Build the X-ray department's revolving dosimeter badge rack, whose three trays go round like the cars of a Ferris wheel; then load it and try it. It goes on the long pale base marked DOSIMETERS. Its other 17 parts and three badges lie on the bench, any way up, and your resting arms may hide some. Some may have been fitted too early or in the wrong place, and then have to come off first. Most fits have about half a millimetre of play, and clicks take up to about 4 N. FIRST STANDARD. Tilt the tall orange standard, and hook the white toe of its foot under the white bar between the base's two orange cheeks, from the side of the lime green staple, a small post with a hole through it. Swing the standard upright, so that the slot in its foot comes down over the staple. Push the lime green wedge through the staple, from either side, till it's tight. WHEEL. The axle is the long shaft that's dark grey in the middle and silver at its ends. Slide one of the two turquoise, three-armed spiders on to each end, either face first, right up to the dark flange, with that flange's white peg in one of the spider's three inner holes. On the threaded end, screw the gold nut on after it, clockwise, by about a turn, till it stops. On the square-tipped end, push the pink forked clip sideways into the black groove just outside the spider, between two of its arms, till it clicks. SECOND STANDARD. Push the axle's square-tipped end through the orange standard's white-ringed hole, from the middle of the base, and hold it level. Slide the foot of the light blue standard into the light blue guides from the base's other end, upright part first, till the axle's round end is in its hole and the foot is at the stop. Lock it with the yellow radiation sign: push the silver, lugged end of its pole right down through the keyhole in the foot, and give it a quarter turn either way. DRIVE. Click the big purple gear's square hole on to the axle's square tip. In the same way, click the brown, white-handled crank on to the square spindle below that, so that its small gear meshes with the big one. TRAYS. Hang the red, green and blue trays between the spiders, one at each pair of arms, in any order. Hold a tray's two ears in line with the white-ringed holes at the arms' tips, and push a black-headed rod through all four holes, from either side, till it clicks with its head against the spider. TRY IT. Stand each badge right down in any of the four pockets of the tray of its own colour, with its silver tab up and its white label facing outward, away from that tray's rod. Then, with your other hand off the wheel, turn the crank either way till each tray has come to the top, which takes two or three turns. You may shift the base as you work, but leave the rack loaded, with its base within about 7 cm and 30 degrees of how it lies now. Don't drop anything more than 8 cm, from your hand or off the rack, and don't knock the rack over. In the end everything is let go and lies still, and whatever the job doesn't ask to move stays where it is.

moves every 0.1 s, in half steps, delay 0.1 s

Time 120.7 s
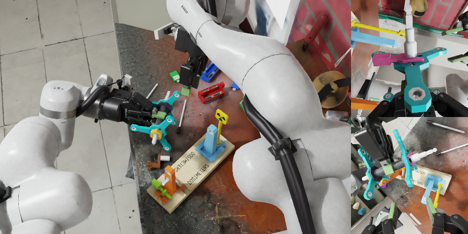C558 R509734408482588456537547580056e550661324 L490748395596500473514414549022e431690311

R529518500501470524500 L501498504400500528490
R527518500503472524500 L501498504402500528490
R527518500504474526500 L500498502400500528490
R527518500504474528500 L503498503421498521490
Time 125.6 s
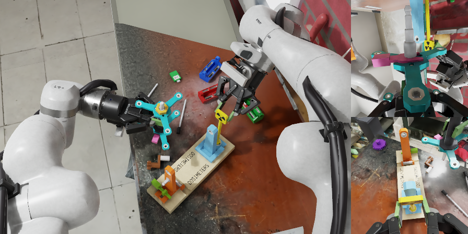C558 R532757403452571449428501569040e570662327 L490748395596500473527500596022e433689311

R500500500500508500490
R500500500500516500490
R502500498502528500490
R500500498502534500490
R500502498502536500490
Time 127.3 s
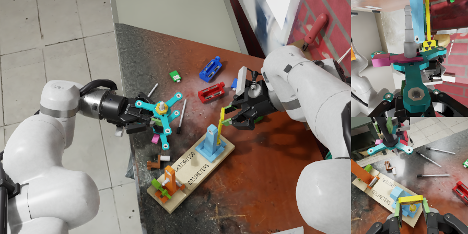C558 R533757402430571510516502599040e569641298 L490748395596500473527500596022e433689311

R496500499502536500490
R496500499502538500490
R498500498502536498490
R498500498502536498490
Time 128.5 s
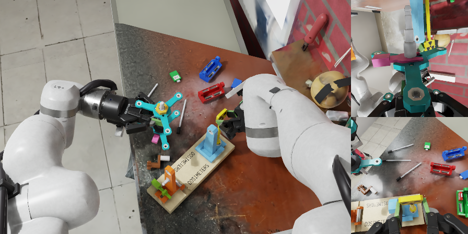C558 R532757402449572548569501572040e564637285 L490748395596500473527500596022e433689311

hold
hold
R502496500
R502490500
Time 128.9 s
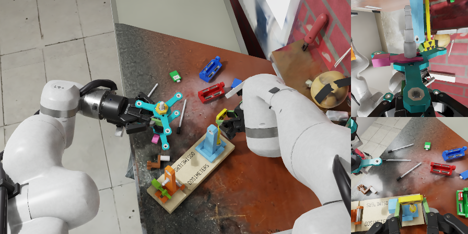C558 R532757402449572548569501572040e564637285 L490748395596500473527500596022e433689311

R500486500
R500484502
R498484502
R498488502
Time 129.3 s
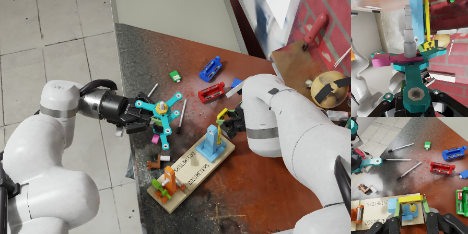C558 R532756401449572547569501572040e564637284 L490748395596500473527500596022e433689311

R498490502
R498492502
R498492502
R498492502
R498494502
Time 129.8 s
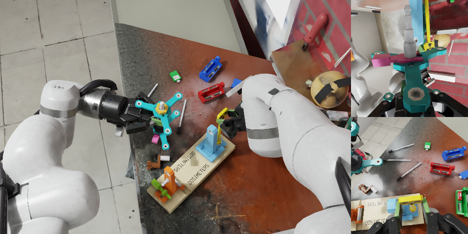C558 R532756401449572548569501572040e564637283 L490748395596500473527500596022e433689311

R498496502
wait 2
R500504502
R500508502
R500514502
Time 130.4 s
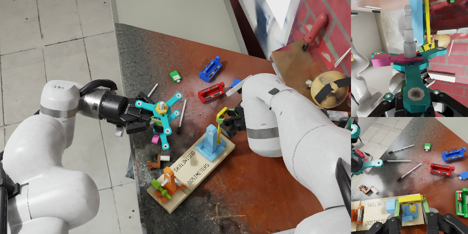C558 R532755401449572548569501572040e564637283 L490748395596500473527500596022e433689311

R500516502
R500510502
R500504500
R500502500500500502523
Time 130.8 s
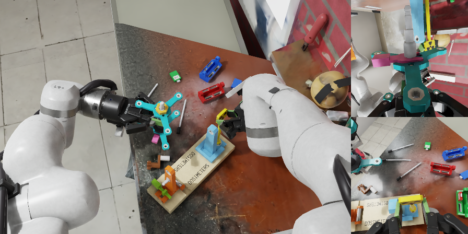C558 R532757402449572548569501572040e564637285 L490748395596500473527500596022e433689311

R500502500500500502523
R500502500502500500523
R501506496500500498516
R499512494492500493506
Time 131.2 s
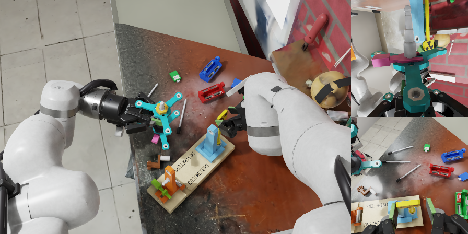C558 R532757402449571548569500572063e564637285 L490748395596500473527500596022e433689311

R498506498487500488500
R498504500481500480500
R498506500476500475500
R500506500473500471500
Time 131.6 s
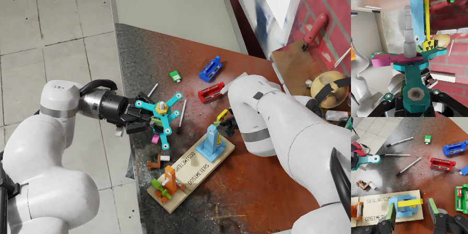C558 R531757402458582540569501572062e563637285 L490748395596500473527500596022e433689311

R500506502471500471500
R502506502471502471500
R505506503471502469500
R503504503473500469500
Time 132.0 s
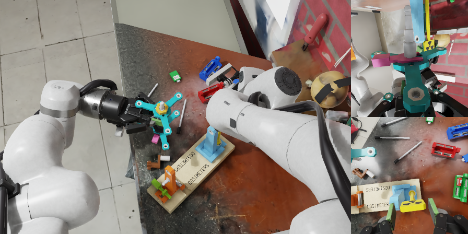C558 R531758401476594523569501572062e563638288 L490748395596500473527500596022e433689311

R501504504473500471500
R501502504476500473500
R501504504476500475500
R501502504482500481500
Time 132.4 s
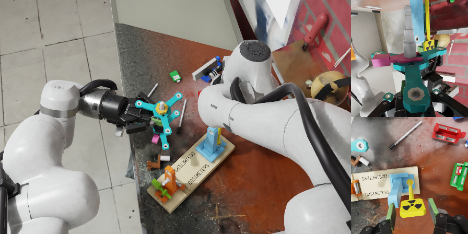C558 R531758401494600505569500572062e562640294 L490748395596500473527500596022e433689311

R501502504487500486500
R503502503494524493500
R500502500497546497500
R502502500500574498500
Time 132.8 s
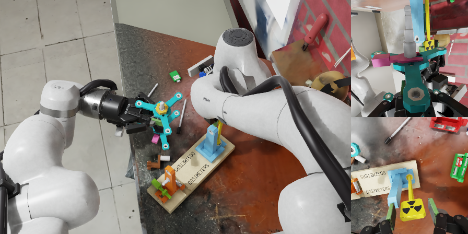C558 R531758402500600500581501559062e561641298 L490748395596500473527500596022e433689311

R502504500500596498500
R500502500500602498500
R498502498500604498500
R498502500500604500500
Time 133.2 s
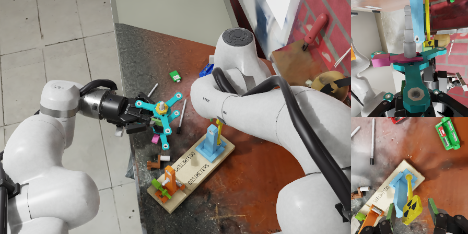C558 R531758402500600500599500488062e561641298 L490748395596500473527500596022e433689311

R498502500500604500500
R500502500500604500500
R498502498500604498500
R498502498500602498500
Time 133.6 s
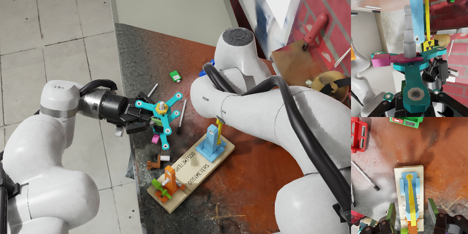C558 R531758402499600500562500421062e560641298 L490748395596500473527500596022e433689311

R500502498500604498500
R500502500500604498500
R500502500500604500500
R498502498500604500500
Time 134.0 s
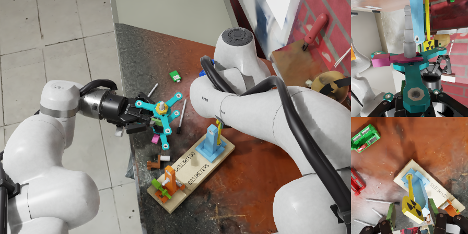C558 R531758402500600500488500401062e560641298 L490748395596500473527500596022e433689311

R500504500500604500500
R498504498500580498500
R498504498500558498500
R500502500500528498500
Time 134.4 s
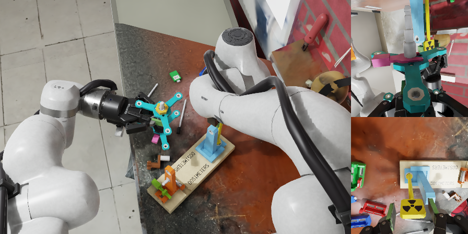C558 R531758402500600500432500426062e559641298 L490748395596500473527500596022e433689311

R502502500500506500500
R502502500500500500460
R500502498500500500460
R500502498500500500460
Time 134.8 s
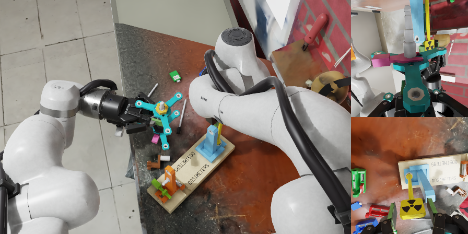C558 R531758402500600500430500428049e559641298 L490748395596500473527500596022e433689311

R500502500500500500460
R502502500500500500460
R502502500500500500460
R502502500500500500460
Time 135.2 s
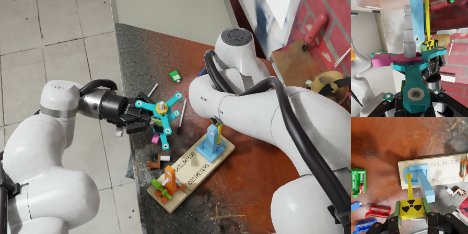C558 R531758402500600500430500428041e559641298 L490748395596500473527500596022e433689311

hold
R500502500500476500490
R500502500500454500490
R502502500500426500490
R502502500500404500490
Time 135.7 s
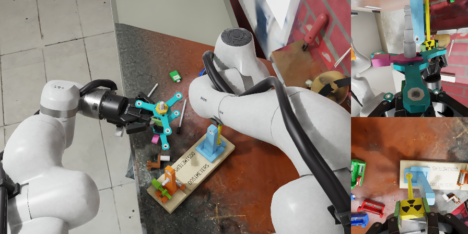C558 R531758402500600500458500409041e559641298 L490748395596500473527500596022e433689311

R502502502498396500490
R502502502498396500490
R502502502500396500490
R500502502500396500490
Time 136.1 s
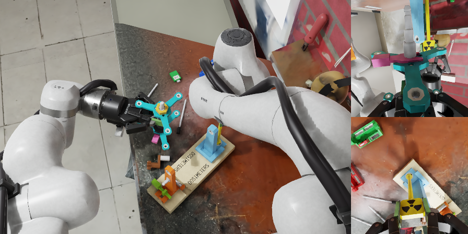C558 R531758402500600500534500406041e560641298 L490748395596500473527500596022e433689311

R500502502500396500490
R500502502500396500490
R502502502498396500490
R500502502498396500490
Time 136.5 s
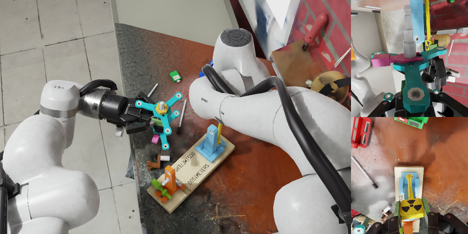C558 R531758402500600500591500458041e560641298 L490748395596500473527500596022e433689311

R500502502498396500490
R500502502498396500490
R502502502498398500490
R502502500498396500490
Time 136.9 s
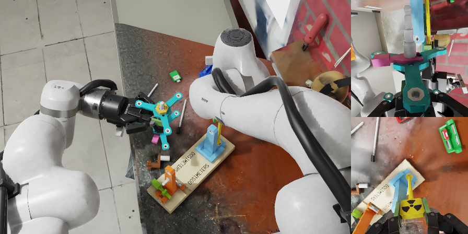C558 R531758402500600500594500534041e560641298 L490748395596500473527500596022e433689311

R502502500500418500490
R502502502500440500490
R502502502500470500490
R502502502500494500490
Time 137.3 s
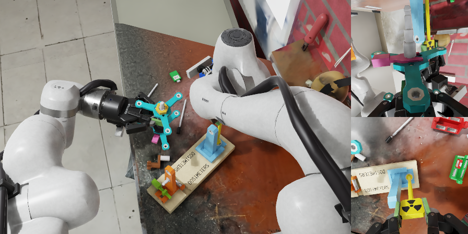C558 R531758402500600500569500572041e561641298 L490748395596500473527500596022e433689311

hold
hold
hold
R500502502
R500500502500500500517
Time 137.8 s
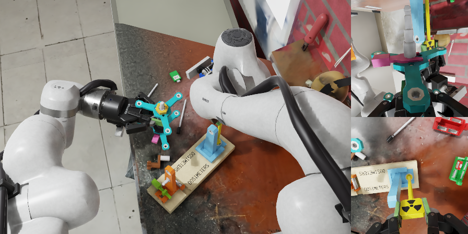C558 R531758402500600500570500572041e561641298 L490748395596500473527500596022e433689311

R500500502500500500517
R500500502500500500517
R498500502500500500511
R498498500505500505500
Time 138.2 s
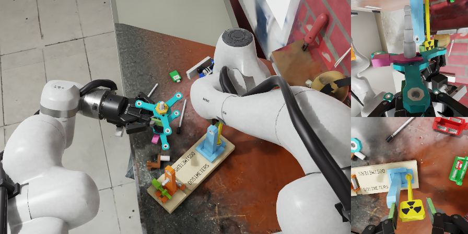C558 R531759402500600500570500572058e561641297 L490748395596500473527500596022e433689311

R500498500511500512500
R501500496519500520500
R501498494524500525500
R499498494526498527500
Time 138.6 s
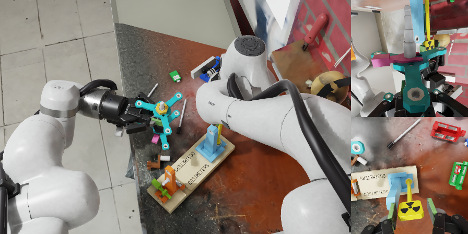C558 R531758403488599512570500572058e562640293 L490748395596500473527500596022e433689311

R501498494524498527500
R499498494524500527500
R497498497527500529500
R497498497527500529500
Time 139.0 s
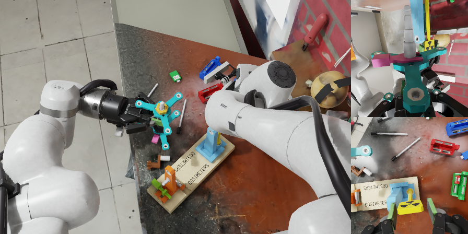C558 R532758402470591529570500572058e563638287 L490748395596500473527500596022e433689311

R497496497527500529500
R498494498526498527500
R498494498526498527500
R498496498521500522500
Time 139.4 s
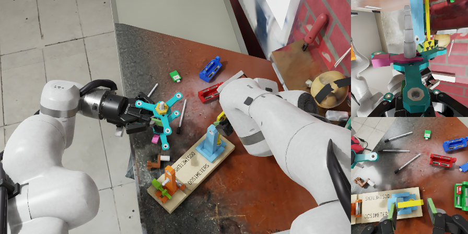C558 R532758402454578543569500572058e563637286 L490748395596500473527500596022e433689311

R498494500516500515500
R498496498508500507500
R496496499
R498496500500500502460
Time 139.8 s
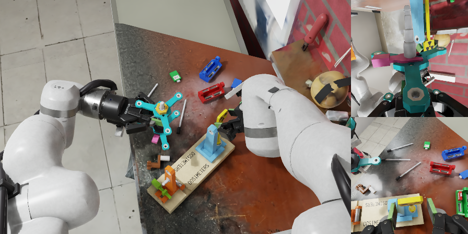C558 R532758402450572548569500572058e564637286 L490748395596500473527500596022e433689311

R498496500500500502460
R498496500500500502460
R498496500500500502460
R498496500500500500460
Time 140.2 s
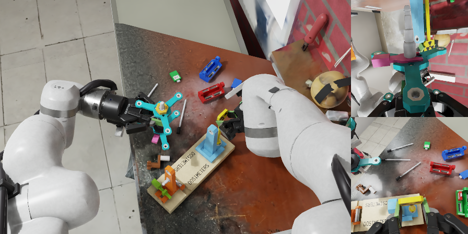C558 R532758402450572548569500572040e564637285 L490748395596500473527500596022e433689311

R498496500500500500460
R498498498500500500460
hold
hold
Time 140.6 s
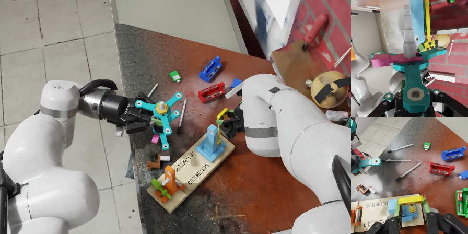C558 R532757402450572549569500572040e564637285 L490748395596500473527500596022e433689311

R498496498
R498492498
R500488500
R500488500
R500494500
hold
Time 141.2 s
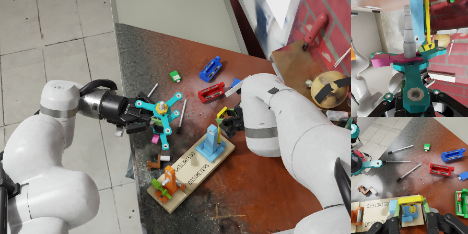C558 R531755402450572549570500572040e564637284 L490748395596500473527500596022e433689311

hold
hold
R500490500
R500478500
R500468500
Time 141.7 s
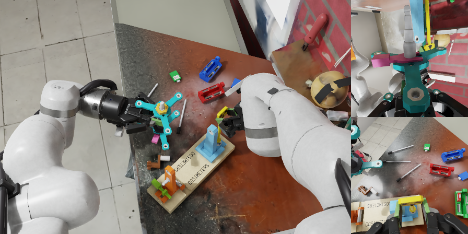C558 R531754402450572548569500572040e564636282 L490748395596500473527500596022e433689311

R502468498
R509468496496502499490
R518462496492504500490
R539476490479512498490
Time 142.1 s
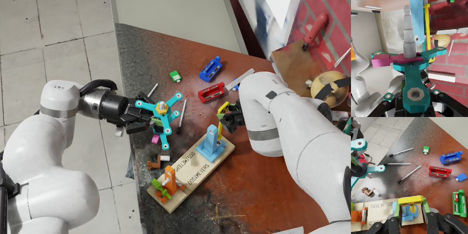C558 R533746402451573547571502571040e565636277 L490748395596500473527500596022e433689311

R554496484471516496490
R560510483466518493490
R556504484468518495490
R542510477468520495490
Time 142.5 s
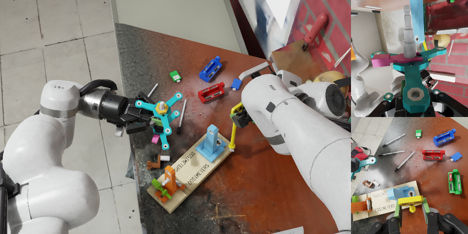C558 R544747398458584536580514559040e566635274 L490748395596500473527500596022e433689311

R532520468468520495490
R514530462468518493490
R510536459468518493490
R507540458468520495490
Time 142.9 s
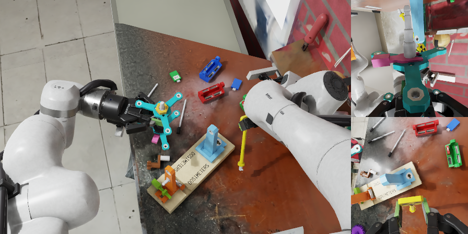C558 R548753390466592520588524542040e566635274 L490748395596500473527500596022e433689311

R508540459468520495490
R507540458468518495490
R506538460468518495490
R506538460468520495490
